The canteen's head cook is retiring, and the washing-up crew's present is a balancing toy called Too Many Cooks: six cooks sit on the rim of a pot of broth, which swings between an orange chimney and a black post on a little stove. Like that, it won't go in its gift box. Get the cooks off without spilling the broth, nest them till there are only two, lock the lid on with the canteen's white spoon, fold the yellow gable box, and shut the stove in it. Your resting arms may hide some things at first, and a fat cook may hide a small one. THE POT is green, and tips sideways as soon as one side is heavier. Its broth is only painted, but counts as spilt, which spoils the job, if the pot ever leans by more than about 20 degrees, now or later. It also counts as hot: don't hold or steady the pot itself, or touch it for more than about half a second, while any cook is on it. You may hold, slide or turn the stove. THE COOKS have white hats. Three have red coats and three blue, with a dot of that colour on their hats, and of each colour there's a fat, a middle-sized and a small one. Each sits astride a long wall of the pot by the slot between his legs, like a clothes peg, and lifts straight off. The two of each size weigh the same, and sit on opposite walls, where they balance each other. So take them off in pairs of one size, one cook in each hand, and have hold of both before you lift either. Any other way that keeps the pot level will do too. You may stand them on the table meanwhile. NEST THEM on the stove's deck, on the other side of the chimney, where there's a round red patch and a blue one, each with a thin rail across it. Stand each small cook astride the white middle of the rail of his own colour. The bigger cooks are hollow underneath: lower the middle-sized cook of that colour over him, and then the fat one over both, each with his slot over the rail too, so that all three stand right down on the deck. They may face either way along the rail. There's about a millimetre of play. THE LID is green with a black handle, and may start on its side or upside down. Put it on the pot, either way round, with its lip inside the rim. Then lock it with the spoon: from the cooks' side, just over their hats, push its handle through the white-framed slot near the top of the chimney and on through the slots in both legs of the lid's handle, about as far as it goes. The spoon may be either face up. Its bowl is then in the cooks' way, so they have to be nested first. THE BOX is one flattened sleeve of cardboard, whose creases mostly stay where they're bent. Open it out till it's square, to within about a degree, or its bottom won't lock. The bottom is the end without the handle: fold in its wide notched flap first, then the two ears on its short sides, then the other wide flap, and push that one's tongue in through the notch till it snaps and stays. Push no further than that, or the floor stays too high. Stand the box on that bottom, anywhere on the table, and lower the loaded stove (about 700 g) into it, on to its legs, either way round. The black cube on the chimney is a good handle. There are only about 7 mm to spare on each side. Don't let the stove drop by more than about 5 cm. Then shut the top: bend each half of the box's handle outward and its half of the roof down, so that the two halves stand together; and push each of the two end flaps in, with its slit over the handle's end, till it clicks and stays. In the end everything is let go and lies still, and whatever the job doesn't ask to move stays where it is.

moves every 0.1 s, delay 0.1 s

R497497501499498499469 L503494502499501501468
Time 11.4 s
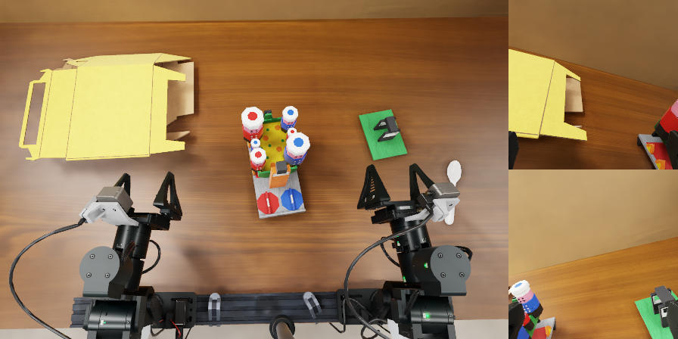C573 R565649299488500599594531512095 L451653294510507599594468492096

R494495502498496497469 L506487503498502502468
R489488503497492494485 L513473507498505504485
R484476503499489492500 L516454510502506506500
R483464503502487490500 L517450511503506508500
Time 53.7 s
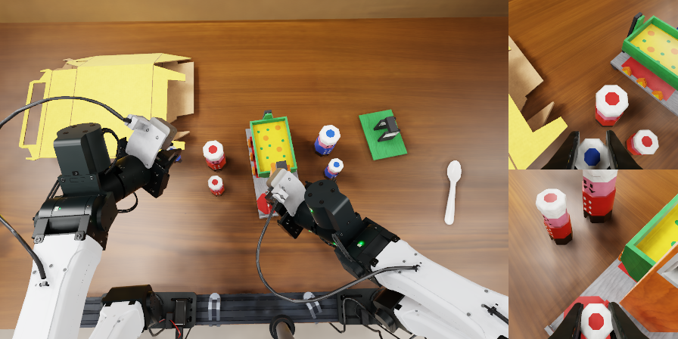C573 R510679291438562548561500580019 L464651307547561563580499441019

hold
hold
R498501500
R497502499499498500490
R498502499
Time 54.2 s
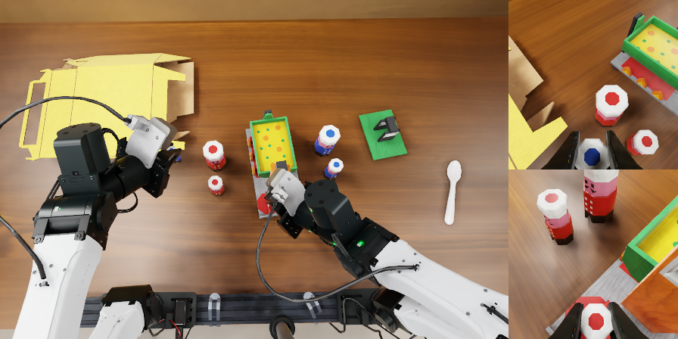C573 R509679291437562547560500580019 L464651307547561563580499441019

R498500500
R498498500
R498498501
R499498501
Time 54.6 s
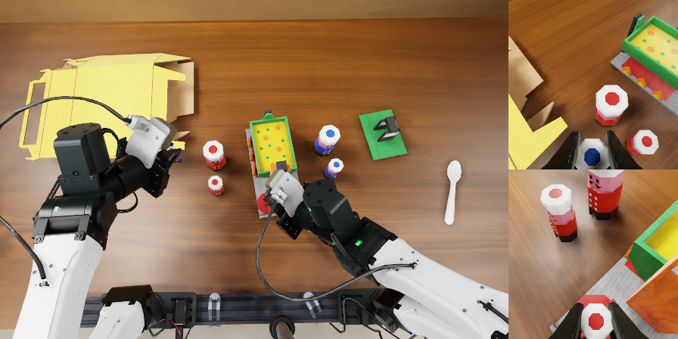C573 R509680290437563545559501581019 L464651307547561563580499441019

R499498501
R499497501
R499497501
R499497502
R499497502
R499498501
R499498501
R499498501
R499498501
R499498501
R499498502
R499498502
R499498501
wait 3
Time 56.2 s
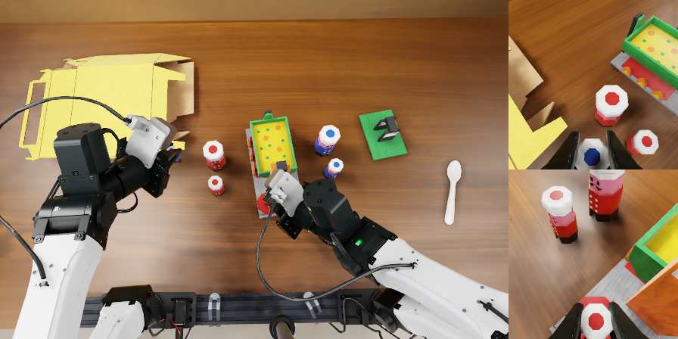C573 R509679290436562546559501581019 L464651307547561563580499441019

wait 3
R502503499
R503506498
R504508497499500499490
R506513494498500497490
R507517492497500496490
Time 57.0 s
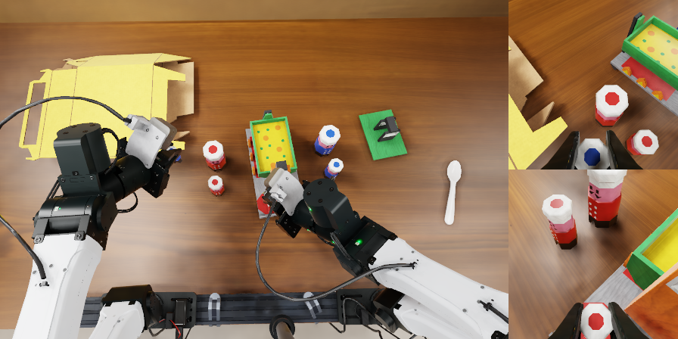C573 R508678291435561546559501581019 L464651307547561563580499441019

R507517493498500497490
R506517495498500497490
R505516496499500498490
R504515497
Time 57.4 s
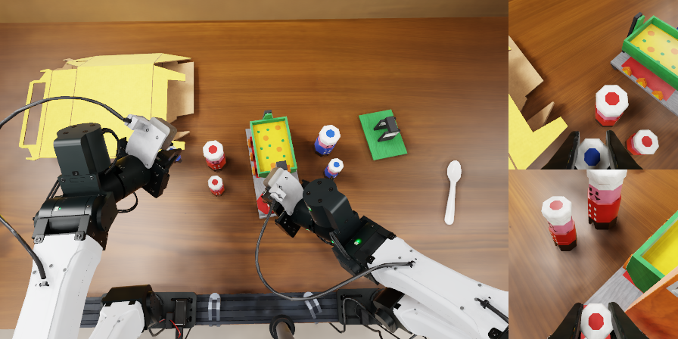C573 R507678292435560547559500581019 L464651307547561563580499441019

R505515495498500497490
R506515494498500497490
R506512495
R507513494498501497490
